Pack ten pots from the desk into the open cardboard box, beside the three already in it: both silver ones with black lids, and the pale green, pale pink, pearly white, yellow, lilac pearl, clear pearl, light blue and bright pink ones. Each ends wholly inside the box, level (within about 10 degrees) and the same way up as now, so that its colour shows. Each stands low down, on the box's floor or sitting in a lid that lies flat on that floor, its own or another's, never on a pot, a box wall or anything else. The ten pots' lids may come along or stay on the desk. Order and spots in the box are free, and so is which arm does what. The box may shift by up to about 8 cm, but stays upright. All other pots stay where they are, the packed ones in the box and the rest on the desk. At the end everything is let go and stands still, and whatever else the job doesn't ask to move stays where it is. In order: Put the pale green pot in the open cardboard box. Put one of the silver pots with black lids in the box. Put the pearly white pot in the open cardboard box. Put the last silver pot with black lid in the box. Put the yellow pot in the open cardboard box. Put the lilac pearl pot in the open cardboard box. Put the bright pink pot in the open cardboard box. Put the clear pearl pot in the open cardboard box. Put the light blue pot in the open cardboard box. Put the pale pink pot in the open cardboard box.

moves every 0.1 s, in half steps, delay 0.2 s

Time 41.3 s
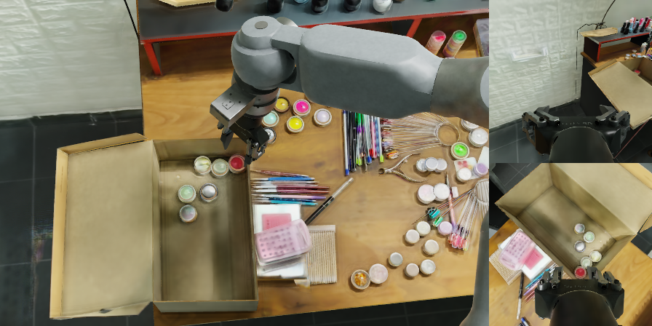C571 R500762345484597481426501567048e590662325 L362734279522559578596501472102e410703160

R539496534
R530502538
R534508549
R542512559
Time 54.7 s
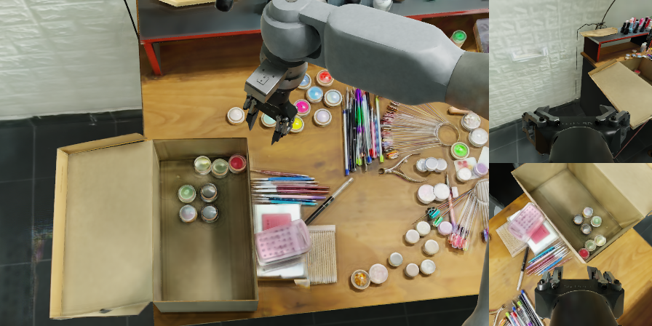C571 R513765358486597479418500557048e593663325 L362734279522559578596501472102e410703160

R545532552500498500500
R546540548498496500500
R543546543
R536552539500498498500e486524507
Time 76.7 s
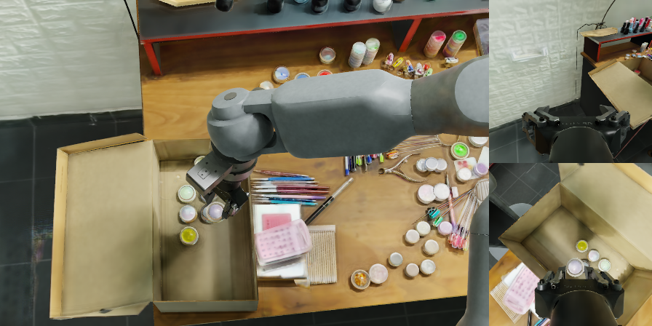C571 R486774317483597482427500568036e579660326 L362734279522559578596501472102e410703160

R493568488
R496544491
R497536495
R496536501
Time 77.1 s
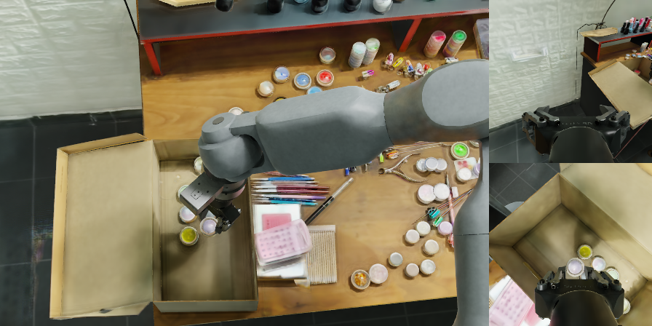C571 R485785314483597481427501568036e574667328 L362734279522559578596501472102e410703160

R499538498e497536503
R499528498e499530504
R497520495
R498516501
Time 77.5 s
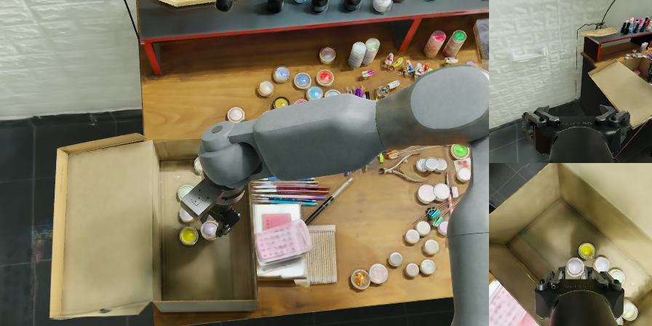C571 R484792314484597481427501568036e573672328 L362734279522559578596501472102e410703160

R498516500
R497514497
R497512497
R497512497
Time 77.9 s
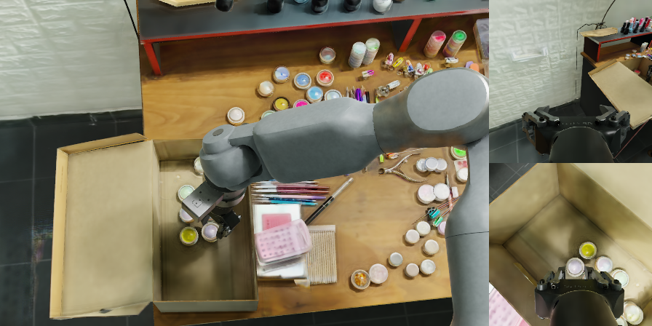C571 R484795315484597482427501569036e573674328 L362734279522559578596501472102e410703160

R497512497
R497508497
R496502499
R496500499
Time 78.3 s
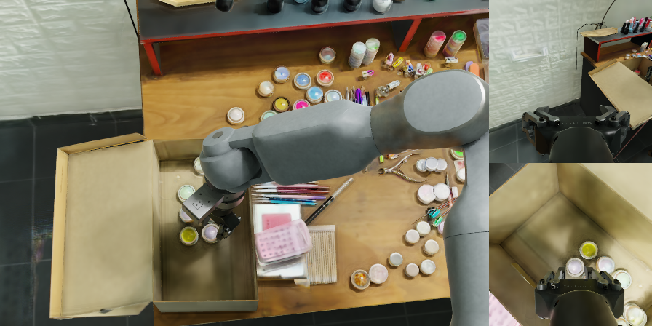C571 R485797315484597482427501569036e572675329 L362734279522559578596501472102e410703160

R497500497
R497500497
R497500497
hold
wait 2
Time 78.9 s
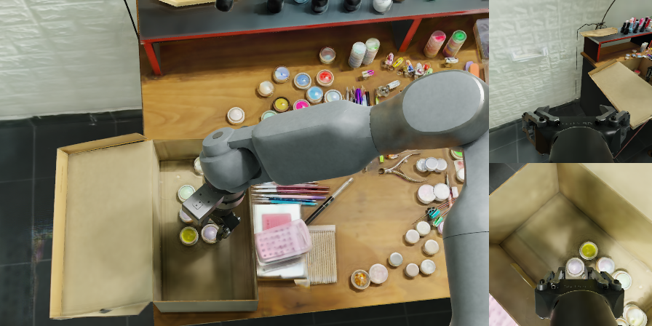C571 R484797314483597481427501568036e572676329 L362734279522559578596501472102e410703160

R500498500500498500514
R500496500500498500514
R500470500500500500511
R500444502
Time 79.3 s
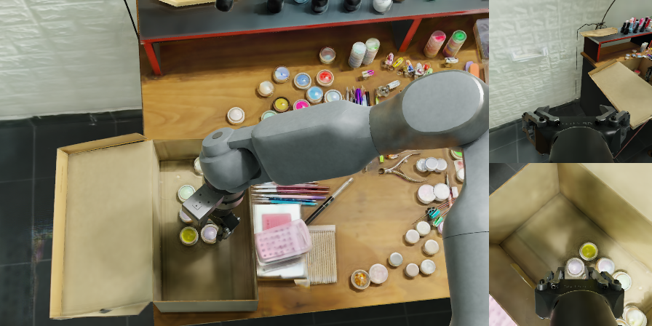C571 R484797314483597481426501568046e573674328 L362734279522559578596501472102e410703160

R500410508
R505392512
R515388530502504500500
R528396546502506500500
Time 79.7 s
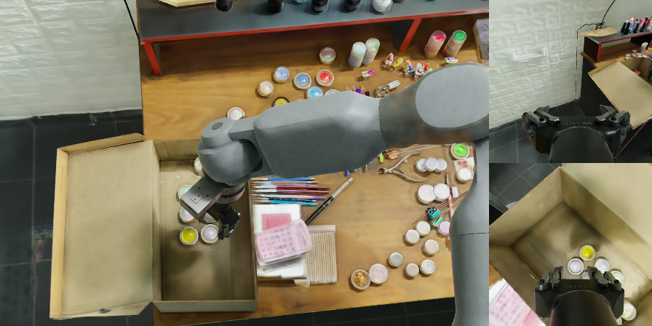C571 R485781315484597480426501567049e576667327 L362734279522559578596501472102e410703160

R536426558502508500500
R534450557502506500500
R536464556500506500500
R524476538
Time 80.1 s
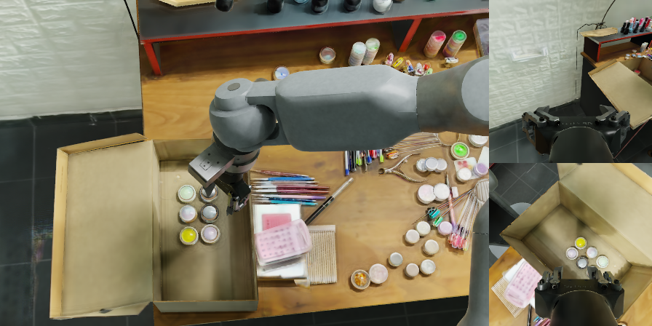C571 R491766324483597482429501570049e584657325 L362734279522559578596501472102e410703160

R527486543502506500500
R536490549
R546488568502508500500
R528492546500506500500
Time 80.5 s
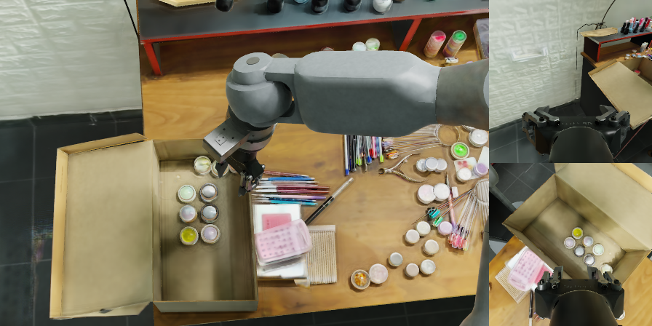C571 R497763333483597482430501572049e589655324 L362734279522559578596501472102e410703160

R529496544500506500500
R535498551500506500500
R546500564500508500500
R529500542
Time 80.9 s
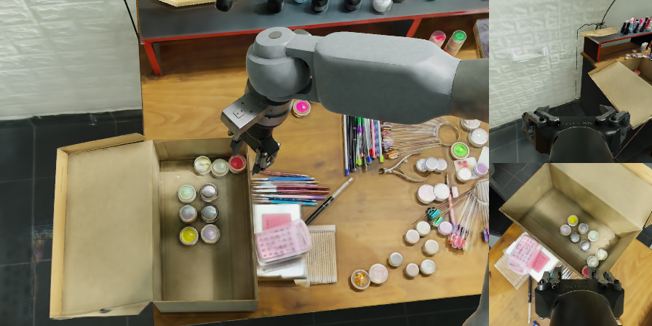C571 R505762344482597483434500575049e593655323 L362734279522559578596501472102e410703160

R529506542500506500500
R536508549500506500500
R546512564500510498500
R529506542500506500500e512518501
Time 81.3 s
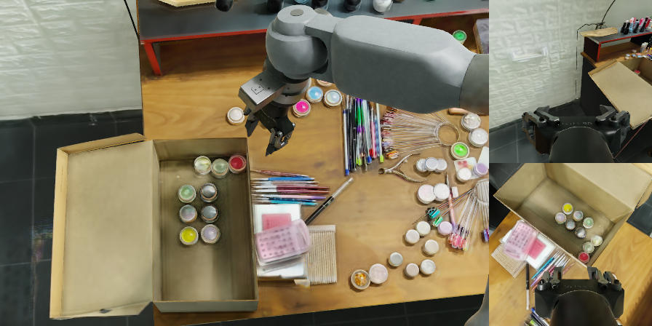C571 R510763352481597484436500577049e596656323 L362734279522559578596501472102e410703160

R528510539500506500500e512520503
R532516549
R541520561500508500500
R532514540500508500500
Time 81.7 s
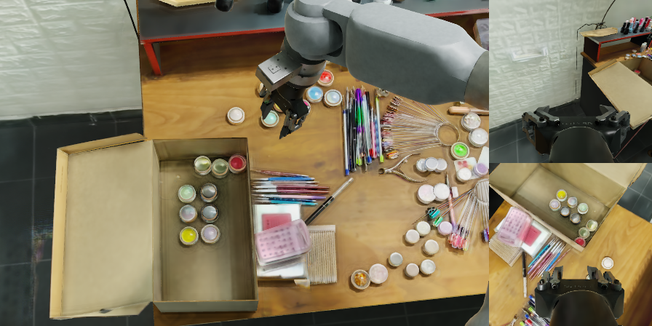C571 R517766363480597485439500580049e598660323 L362734279522559578596501472102e410703160

R530518538
R532526547500504500500
R540534557500508498500
R527522535
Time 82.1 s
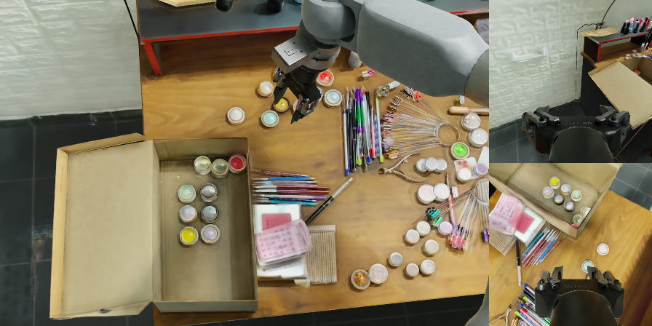C571 R523769371480597486442500581049e598663324 L362734279522559578596501472102e410703160

R523528532500504500500
R526542537500504500500
R532550540498506500500
R522534528
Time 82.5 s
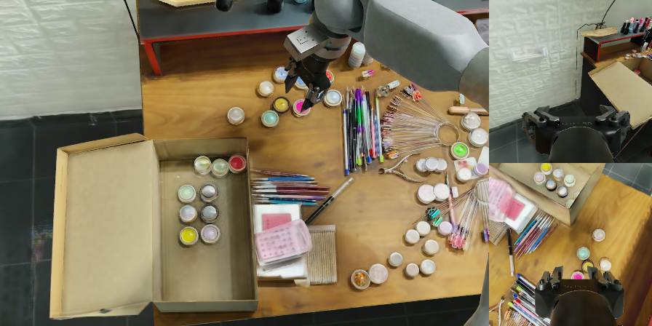C571 R529777380480597486445500583049e596669326 L362734279522559578596501472102e410703160

R512530517500504500500
R506532510
R505534505
R505526505e487506503
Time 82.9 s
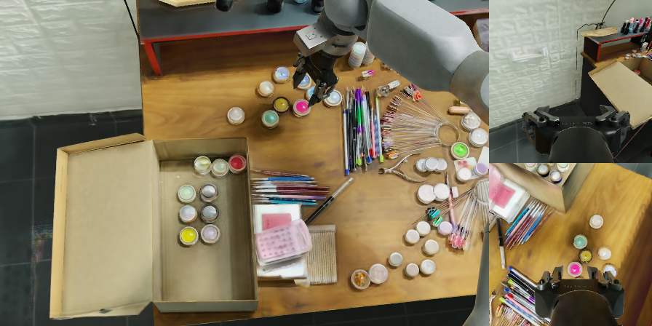C571 R531783383479597487447500585049e594673326 L362734279522559578596501472102e410703160

R503520505e487502503
R505516505
R501512504
R501512502
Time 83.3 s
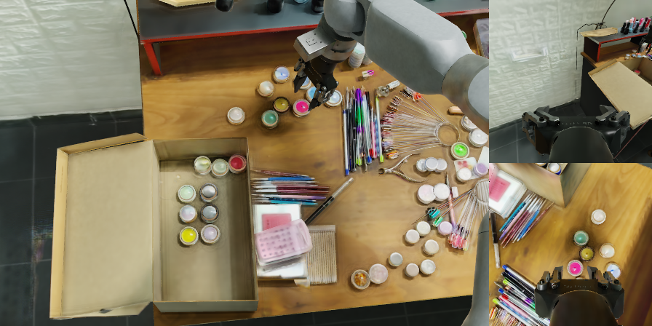C571 R532788384479597487447500584049e592676327 L362734279522559578596501472102e410703160

R501510502500502500500
R501512502
R501512502
R500506500
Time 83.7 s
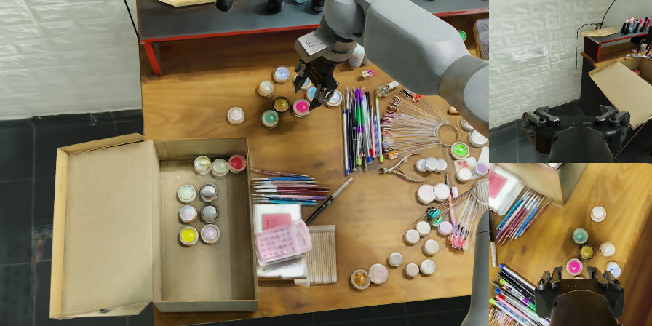C571 R532790385479597487447500585049e591677327 L362734279522559578596501472102e410703160

hold
hold
hold
R500510500
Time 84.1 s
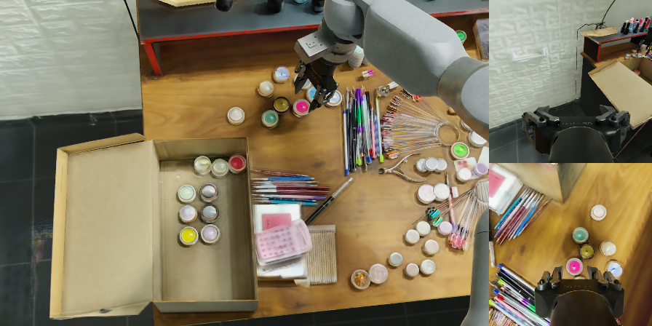C571 R533791385479597487447501585049e591678327 L362734279522559578596501472102e410703160

R500520500
R502522499
R502518499
R502514500
R500514500
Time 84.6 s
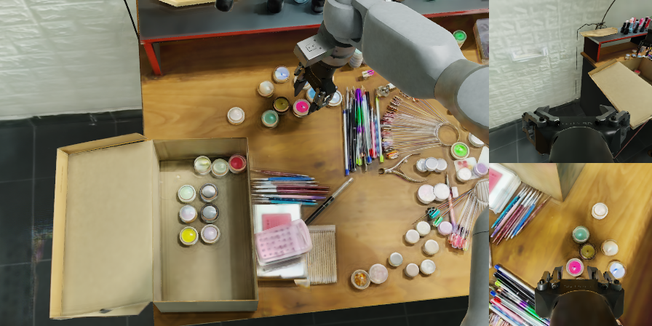C571 R533794385479597487447500585049e590680327 L362734279522559578596501472102e410703160

R500514500
R500512500
R502512500
R502508500e491494502
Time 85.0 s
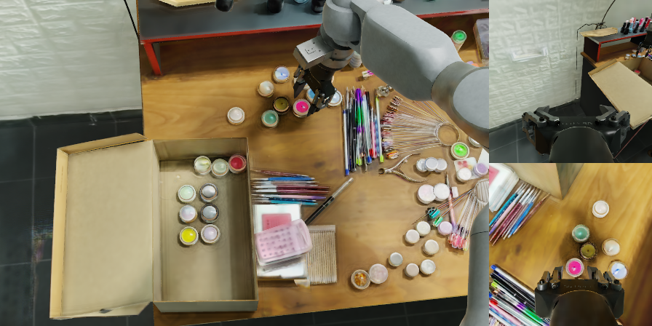C571 R532796385479597487447500585049e589681328 L362734279522559578596501472102e410703160

R502504500e491492502
hold
R499496504
hold
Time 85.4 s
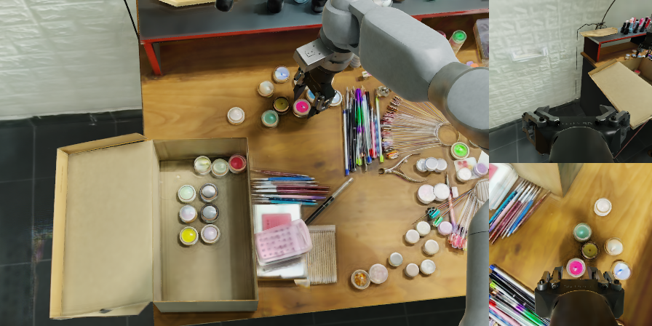C571 R533798384480597487447501585049e588681328 L362734279522559578596501472102e410703160

hold
R500498500500500500494
R500500500500500500494
R500500500500500500488
R500500500500500500488
R500500500500500500488
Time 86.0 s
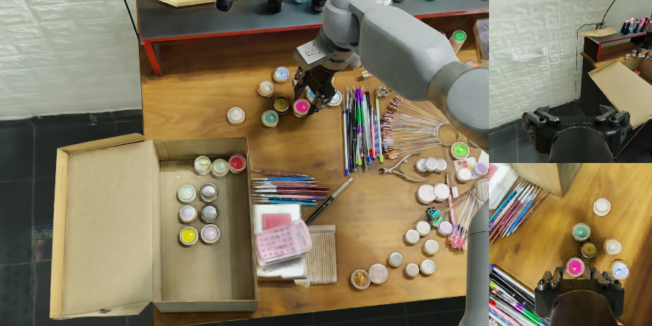C571 R533797385479597487447501585039e588681328 L362734279522559578596501472102e410703160

R500500500500500500488
R500500500500500500494
R500500500500500500494
R500480500500500500494
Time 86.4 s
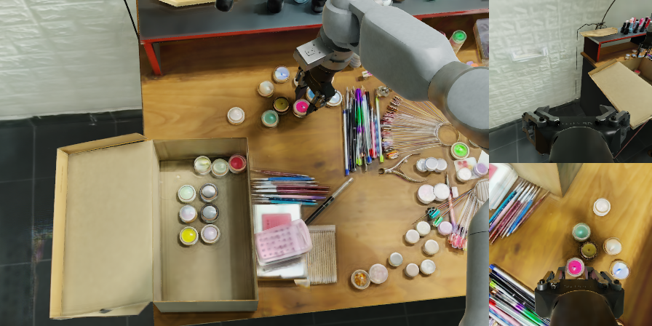C571 R533797385479597487447501585036e588680328 L362734279522559578596501472102e410703160

R500462500500500500504
R497434495
R493418488500500500500
R478414472500496500500
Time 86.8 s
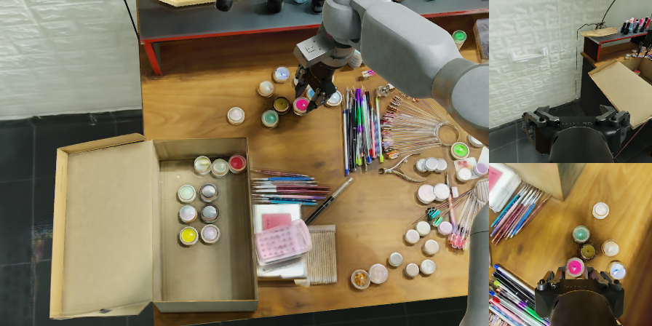C571 R532789384480597486447501585036e590674327 L362734279522559578596501472102e410703160

R468418460500494500500
R460430443500494502500
R457438438500494500500
R475466459
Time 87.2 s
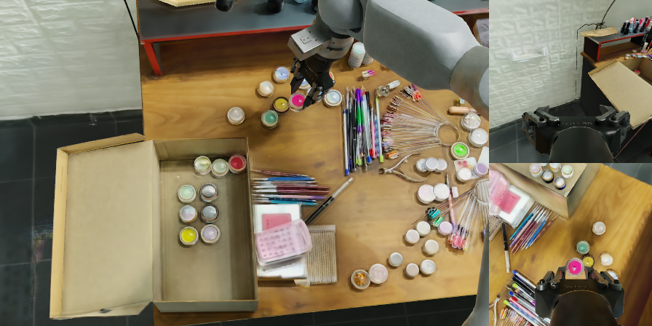C571 R527775377480597486444500583036e593665326 L362734279522559578596501472102e410703160

R489488485
hold
hold
hold
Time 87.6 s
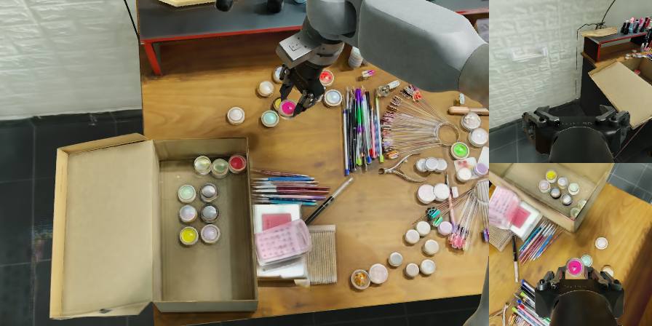C571 R523770371480597486443501582036e595659324 L362734279522559578596501472102e410703160

R487488478500500500500
R469476456500498500500
R463470454500494502500
R464474452500494500500
R461478446500494500500
R453478440500492502500
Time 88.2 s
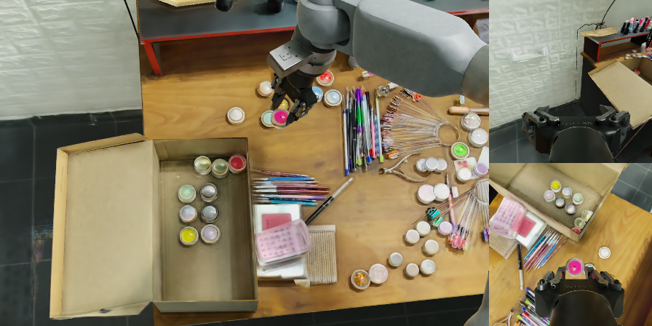C571 R518766364481597485441501581036e595657323 L362734279522559578596501472102e410703160

R467484457
R467488457502496500500
R461490448502494500500
R454488436500492500500
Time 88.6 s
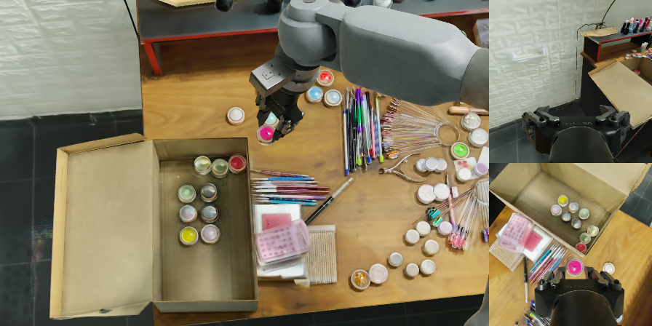C571 R511763354481597485439500579036e594653323 L362734279522559578596501472102e410703160

R467492455
R467496457500494500500
R463500448500494500500e486508505
R454500436500492500500e482510506
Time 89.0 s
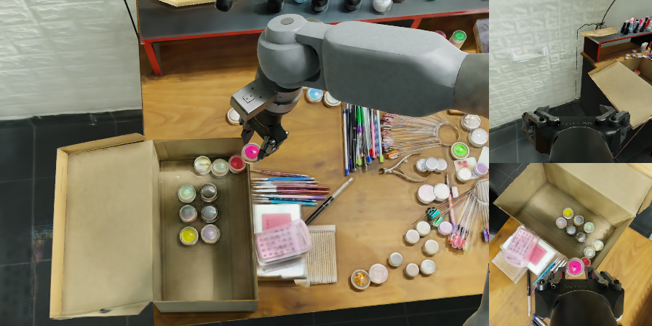C571 R503762343482597484435500576036e591652323 L362734279522559578596501472102e410703160

R466502453
R467506455500494500500
R462510450
R456514434500494500500
